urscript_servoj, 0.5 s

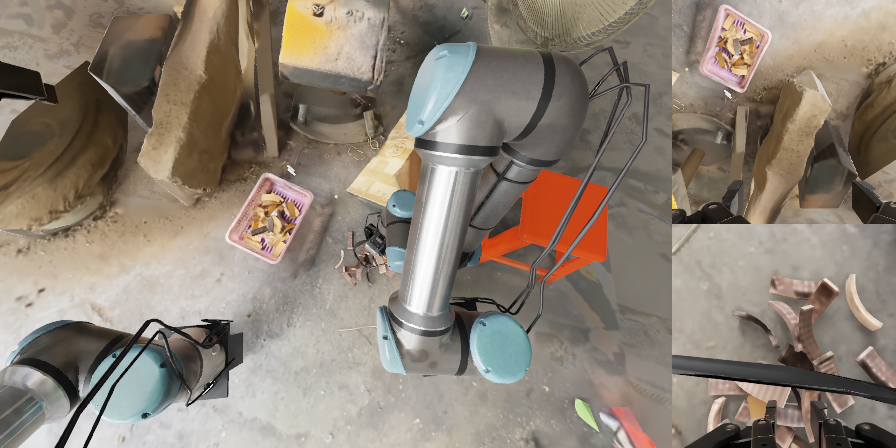R joints 82 -39 148 -190 -89 42, 273 -204 -407, -16 5 -99, 76 65 -9, 31. L joints 73 -126 111 -103 -82 -15, 375 366 239, 50 -2 -87, 0 100 -2, 88. Camera 80 -1 566, 29 -7 -96, -9 -100 4
servoj([1.4318, -0.6778, 2.5825, -3.3146, -1.5491, 0.7262]) # right
rq_move(164) # right
servoj([1.2716, -2.2053, 1.9364, -1.8043, -1.4362, -0.2641]) # left
rq_move(0) # left

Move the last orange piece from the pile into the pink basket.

servoj([1.0543, -0.6186, 2.6157, -3.2962, -1.4064, 0.1578]) # right
